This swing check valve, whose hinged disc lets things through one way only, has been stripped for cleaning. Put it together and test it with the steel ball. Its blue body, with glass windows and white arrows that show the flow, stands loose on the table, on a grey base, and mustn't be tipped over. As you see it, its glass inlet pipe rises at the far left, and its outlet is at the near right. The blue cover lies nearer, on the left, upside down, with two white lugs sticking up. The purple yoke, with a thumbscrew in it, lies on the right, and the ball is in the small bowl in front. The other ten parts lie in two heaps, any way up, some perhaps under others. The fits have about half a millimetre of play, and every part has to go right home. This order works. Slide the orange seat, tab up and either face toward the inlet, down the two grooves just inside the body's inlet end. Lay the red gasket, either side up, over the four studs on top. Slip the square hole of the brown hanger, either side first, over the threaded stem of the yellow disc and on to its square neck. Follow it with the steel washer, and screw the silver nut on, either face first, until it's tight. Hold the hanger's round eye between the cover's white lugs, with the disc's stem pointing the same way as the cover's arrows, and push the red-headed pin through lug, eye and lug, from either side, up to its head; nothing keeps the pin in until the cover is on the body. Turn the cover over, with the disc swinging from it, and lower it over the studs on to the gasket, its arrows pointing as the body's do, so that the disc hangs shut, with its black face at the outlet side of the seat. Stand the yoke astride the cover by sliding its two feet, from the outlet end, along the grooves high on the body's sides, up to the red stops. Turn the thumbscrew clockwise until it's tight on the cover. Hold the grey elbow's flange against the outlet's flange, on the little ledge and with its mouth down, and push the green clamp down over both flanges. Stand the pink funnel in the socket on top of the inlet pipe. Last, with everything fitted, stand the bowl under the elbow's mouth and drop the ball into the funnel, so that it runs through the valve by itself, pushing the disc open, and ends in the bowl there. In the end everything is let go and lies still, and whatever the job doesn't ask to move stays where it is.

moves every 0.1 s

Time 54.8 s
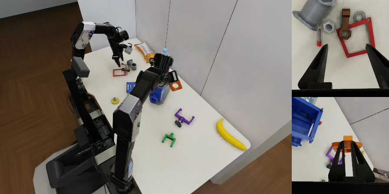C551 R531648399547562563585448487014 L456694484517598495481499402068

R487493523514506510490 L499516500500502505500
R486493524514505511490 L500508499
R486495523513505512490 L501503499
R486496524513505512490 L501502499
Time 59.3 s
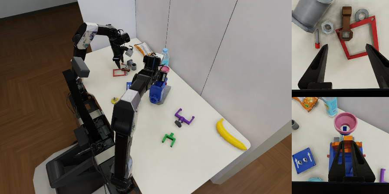C551 R518656421536550579591500458014 L455697484514599495480498402068

R500503500
R500506500
R500507500
R500504500
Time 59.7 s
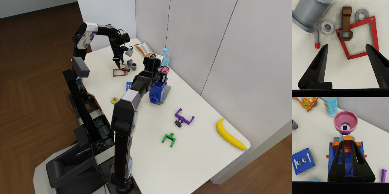C551 R518658421536550579591500458014 L455697484514599495480498402068

hold
R500498500
R500498499
hold
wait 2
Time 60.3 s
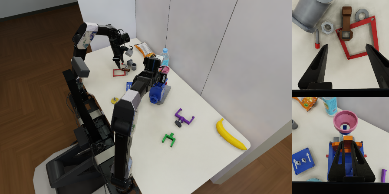C551 R518658421536550579591500458014 L455697484514599495480498402068

hold
hold
R500502500
R500505500
R500508499
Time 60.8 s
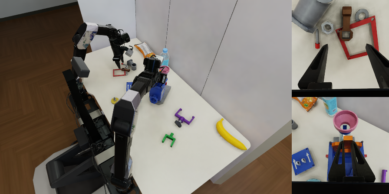C551 R518659421536550579591500458014 L455697484514599495480498402068

R500509499
R500507499
R500507499
R500508499
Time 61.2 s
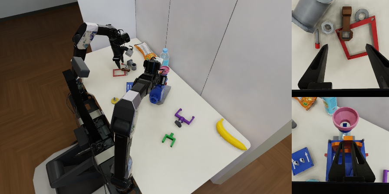C551 R518661421536549579591500458014 L455697484514599495480498402068

R500510499
R500507499
R500504499
R500502499
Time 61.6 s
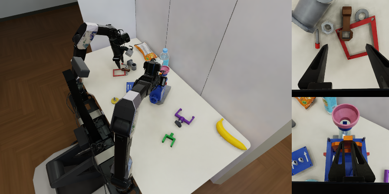C551 R519663421536549579591500458014 L455697484514599495480498402068

R500502499
R500502499
R500502499
hold
R499506500
R497509500
R496510501
R497510501
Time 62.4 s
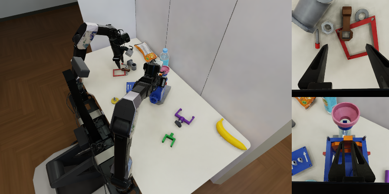C551 R518664421536548580591501458014 L455697484514599495480498402068

R499513500
R499513500
R499516500497501501490
R499517500497501501490
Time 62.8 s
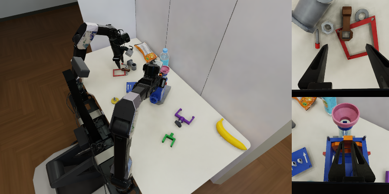C551 R518664421537546581591500458014 L455697484514599495480498402068

R499516500496500502490
R499516500496500502490
R499516500496500502490
R499516500496500502490
R499516500496500502490
R499515500496500502490
R499514500496500502490
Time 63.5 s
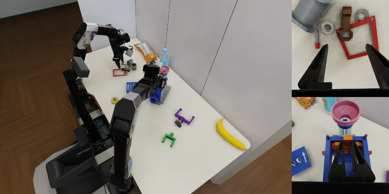C551 R518668421536549579591500458014 L455697484514599495480498402068

R499509500
R500493499
R500490500
R500491500
R500491500
R500491500
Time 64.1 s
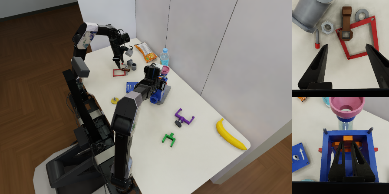C551 R518671421536552578591501458014 L455697484514599495480498402068

R500492500
R500494500
R500496500
R500498500
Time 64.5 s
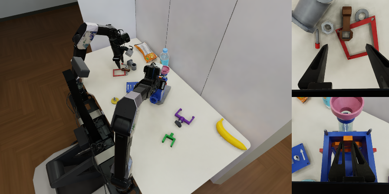C551 R518670421536551578591501458014 L455697484514599495480498402068

R500498500
R500498500
R500498500
R500498500
R500498500
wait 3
R500499500500500500514
R500498500500500500508
hold
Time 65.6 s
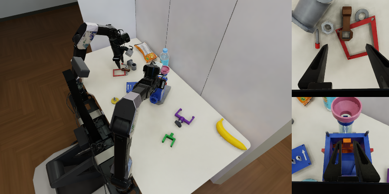C551 R518668420536549579591501458023 L455697484514599495480498402068

R501508502
R501511502
R500509501
R500504501
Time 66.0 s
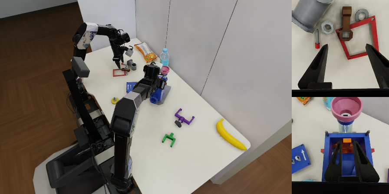C551 R518669420536550579591501458021 L455697484514599495480498402068

hold
hold
hold
hold
hold
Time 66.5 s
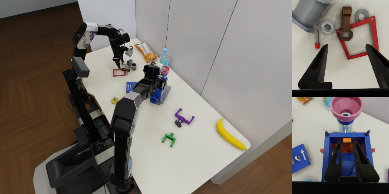C551 R518669421536550579591501458021 L455697484514599495480498402068

R497496494 L501507500498501500473
R495492489 L502512499497501501473
R494491488 L502513499497500502486
R495490489 L502511499
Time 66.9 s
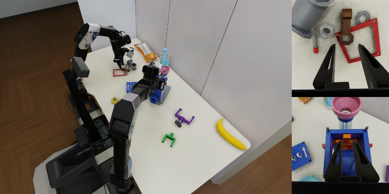C551 R517667418536550579591501458021 L456701484513599493478496402041

R496494491 L501509500
R496495492 L500507499
R497495493 L500505499
R498497495 L501506499
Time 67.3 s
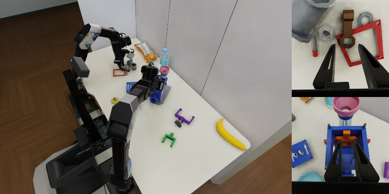C551 R516666415536550578591501458021 L456703484512599493478495402041

R499499497 L501508499
L501508498
L500505498
L500502499
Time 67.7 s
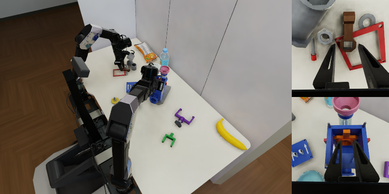C551 R515666415536551578591500458021 L457705483512599493478495402041

hold
hold
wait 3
L500500500499500500460
L500500500500500500460
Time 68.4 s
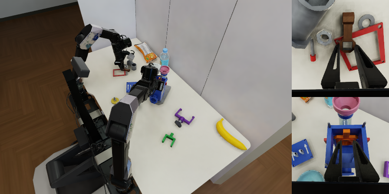C551 R515665415536551578591501458021 L457705483512599492479495402027

L500500500500500500474
L500500500500500500474
L500500500500500500474
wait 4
R500491490499502500540 L502492496500496501490
R500482480497503501540 L504484491499491502490
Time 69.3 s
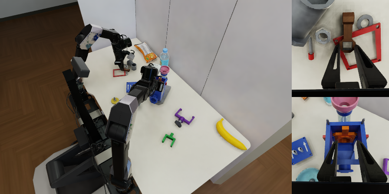C551 R515665412536553576590500457045 L457704482511599491484493402026

R503472475494504502534 L506485487499489502490
R508469474492504503514 L507489485499489503490
R510474478493505503505 L505493486499491503490
R511478476493505502500 L505494486500491502490
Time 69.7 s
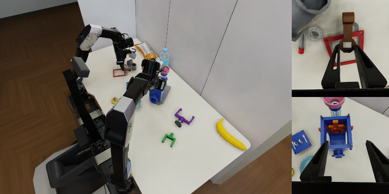C551 R516655401538563568588499453069 L459700477509599491501491400026

R512481473492504502500 L504495485500489503490
R513483473492505502500 L505494485500490503490
R514487472492505502500 L505495485500490502490
R515492469491504502500 L505496485500489502490
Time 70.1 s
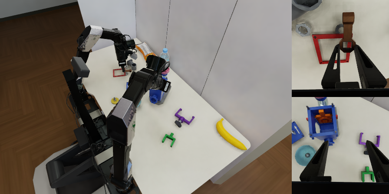C551 R521649389539572557585495448069 L460699471506599492520491402026

R516495469491505502500 L504496485500490503490
R517503471489505503500 L504495484500490503490
R519512472487504503500 L503496483500488503490
R517514478489503503500 L503497485500490502490
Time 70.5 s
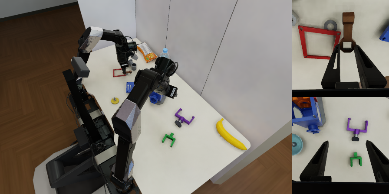C551 R526651378539581543583490445069 L462697465503600492537491408026

R517519481489503504500 L502497485501491502490
R517524482488502505500 L502496484501488503490
R516524485489502505500 L502496485501491502490
R514527486489502506500 L503497486501491502490
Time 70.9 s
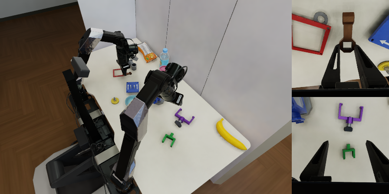C551 R532659371534589529582487445069 L462696460501600493552494415026

R513530486489502507500 L502497484501488502490
R511529487489501507500 L502497485501490502490
R509531486488501508500 L500497485501490502490
R508533485488501508500 L501497484501488502490
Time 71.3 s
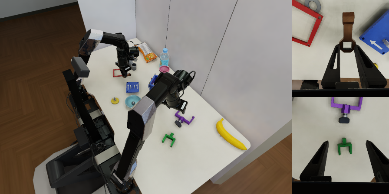C551 R535669366527595517583486445069 L463695455499600494566496425026

R506529487490501507500 L500497485501491502490
R503530486490500508500 L500497485502490502490
R502532484489500509500 L500498483502487502490
R501528486491501508500 L500498485502491501490
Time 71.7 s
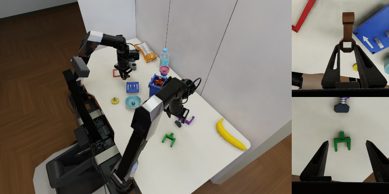C551 R536682360515599502584488447069 L463695448496600496579500439026

R497528485490500509500 L499498486502491502490
R493529482489500510500 L499497484502488502490
R494524484491500508500 L500498486502491501490
R491522482491500509500 L499498484502489501490
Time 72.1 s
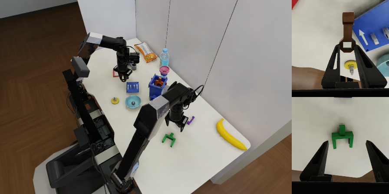C551 R534691354504599489585491449069 L462694442495600498589504454026

R487521479491500509500 L497497481503485502490
R485518479492500508500 L497497479504485502490
R486513482494500507500 L497498478504485501490
R493505490497500504500 L496498479504484501490
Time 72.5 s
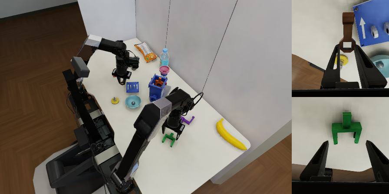C551 R529698347493598479586495449069 L461693435492600501597508479026

R498501497 L495498479504484501490
L495498479504485501490
L494498479504485501490
L494499479504485500490
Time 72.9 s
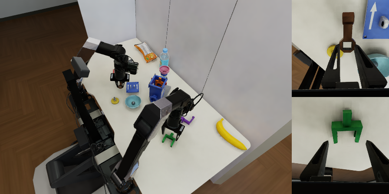C551 R528698346493597479586495449069 L459692427490599504599510505026

L493499480504484499490
L493499480505484499490
L492499481505485499490
L490500481504485500490
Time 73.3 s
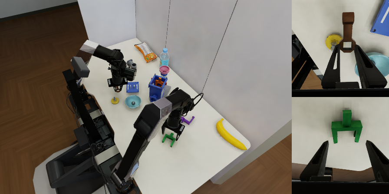C551 R528698347493598479586495449069 L456692419490599508595507531026

L490502482504486500490
L493502488503492500490
L495502491503494499490
L495503492503492499490
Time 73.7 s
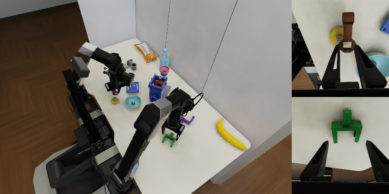C551 R528698347493598479586495449069 L454693415489599511589505546026

L495503491502493499490
L497501493502495499490
L497502495502497499490
L496505496501497500490
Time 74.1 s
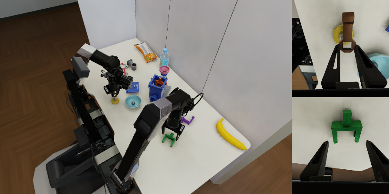C551 R528698347493598479586495449069 L452694412489599513585503553026

L496506496501497500490
L496505496501497500490
L498502497
hold
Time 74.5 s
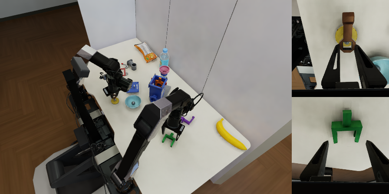C551 R528698347493598479586495449069 L451696411488598514583502556026

hold
hold
L500504501500499499490
L500508502500498499490
L499508502
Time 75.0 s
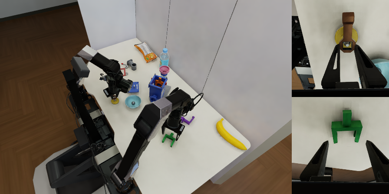C551 R528698347493598479586495449069 L451699411488598514582502557026

L500505501
L500505500
L500507501
L500507501
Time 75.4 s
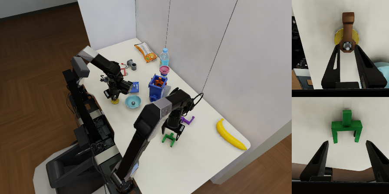C551 R528698347493598479586495449069 L451701411488598514582502557026

L500506501
L500505500500499500490
L499505500
L499506499500500500490
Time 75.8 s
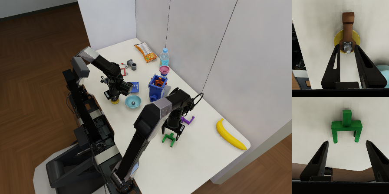C551 R528698347493598479586495449069 L451704411488598513582502558026

L499505499
L499503499
L500502499
hold
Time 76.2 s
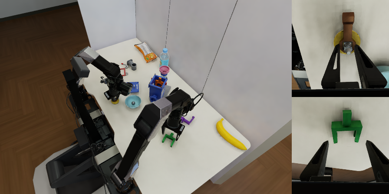C551 R528698347493598479586495449069 L451704411489598514582501558026

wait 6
L500501500500501501514
L500501500500501501509
L500501500500500501506
L500498500
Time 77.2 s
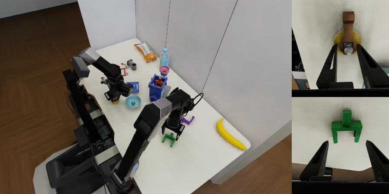C551 R528698347493598479586495449069 L451705411488598514582502558035

L499497501
L499497501
hold
hold
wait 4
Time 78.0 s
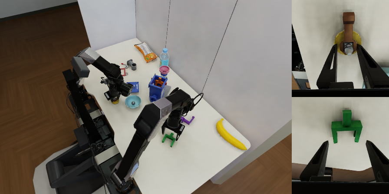C551 R528698347493598479586495449069 L451705411488598514582502558035

L502489498500500500540
L503477497500500500540
L501484510503505501540
L496497524507509504529
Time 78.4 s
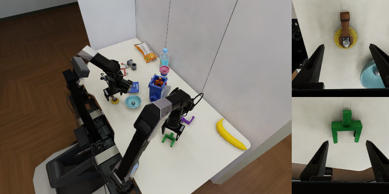C551 R528698347493598479586495449069 L451699413487598517585502552086

L492502534511509506516
L491500537512509506505
L493499525508506504500
L494498526509505503500
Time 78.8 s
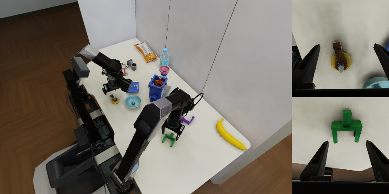C551 R528698347493598479586495449069 L448699425484593533591501542096

L494497533512508504500
L495498525509505504500
L496498525509505503500
L497497533513508503500
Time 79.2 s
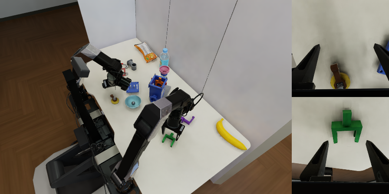C551 R528698347493598479586495449069 L446698437483586549595500532096

L497498524509504502500
L499498524509504502500
L501496533513507503500
L499498524509503503500
